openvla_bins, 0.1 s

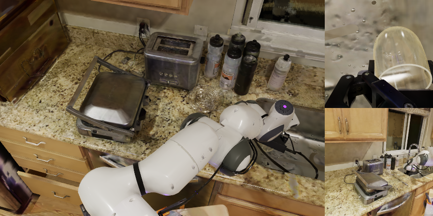R 509 144 1388, 16 43 89, -85 -39 34, 77. Camera 1046, 0 -64 -77

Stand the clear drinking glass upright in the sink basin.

128 129 129 128 128 128 106
